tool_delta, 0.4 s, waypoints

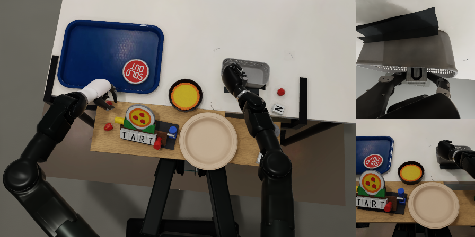R 230 1169 450, 45 58 68, -88 13 47, 32, tips 0 98 183, 1 145 181, -8 100 123, -30 101 120, -51 110 120. L -233 1097 296, 46 83 -32, 17 27 95, 20, tips 12 112 183, 12 147 184, 14 106 127, 37 110 123, 59 116 121. Camera 1233, 0 98 22, 100 0 0

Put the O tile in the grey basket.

R507503507500502500485t500500500i500500500r500500500 L500500500500500500505t500501500i500499500r500500500
